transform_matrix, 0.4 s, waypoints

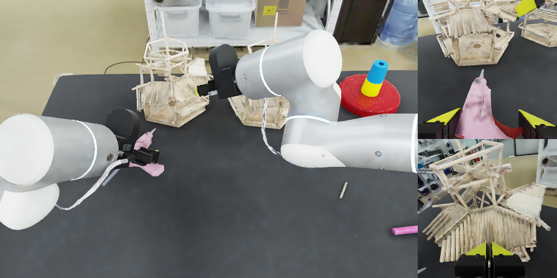R 774 77 112, 49 63 -61, 61 -74 -27, 3. L 621 214 61, 61 -26 -74, -39 -92 0, 66. Camera 94 41 690, 67 2 -74, 0 -100 -2
right matrix: 0.622 0.612 0.488 0.774 0.238 -0.742 0.627 0.077 0.746 -0.274 -0.607 0.112; gripper: 0.003
left matrix: 0.684 -0.394 0.615 0.621 -0.292 -0.919 -0.264 0.214 0.669 0.001 -0.743 0.061; gripper: 0.066

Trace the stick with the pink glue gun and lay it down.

right matrix: 0.621 0.613 0.489 0.774 0.239 -0.742 0.627 0.077 0.747 -0.273 -0.607 0.112; gripper: 0.000
left matrix: 0.672 -0.361 0.646 0.626 -0.265 -0.932 -0.246 0.219 0.691 -0.006 -0.722 0.031; gripper: 0.024
